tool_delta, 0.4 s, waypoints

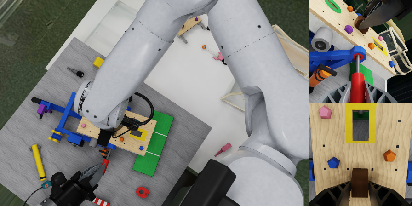R -105 984 173, 0 100 -2, -34 -2 -94, 16. L -139 1004 60, 63 36 69, 66 -72 -23, 15. Camera 1240, 0 97 23, 100 0 0

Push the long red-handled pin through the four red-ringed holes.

R500500500500500500484 L506500505500501500485
